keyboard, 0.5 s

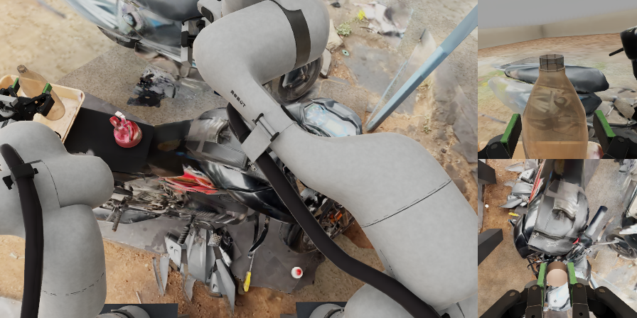R 10 598 437, -7 99 10, -6 -10 99, 29. L -613 877 635, 14 1 99, 99 7 -14, 88. Camera 1928, 2 92 40, 100 -2 0

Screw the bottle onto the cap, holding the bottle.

R> x28 L> d1 r3 s1 x55
